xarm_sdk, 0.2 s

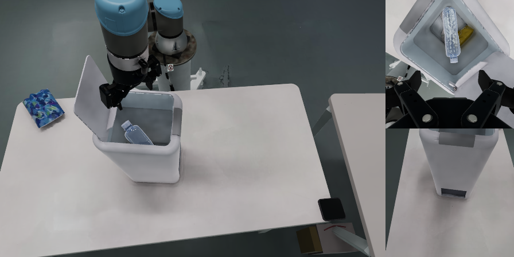R 551 181 415, -3 -11 -99, 90 -44 2, 88. Camera 848 454 1000, -42 -16 -89, -39 92 1
arm.set_servo_cartesian([550.8, 180.8, 415.3, 178.7, 6.5, 63.9])
arm.set_gripper_position(849)

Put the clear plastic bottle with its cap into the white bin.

finish()
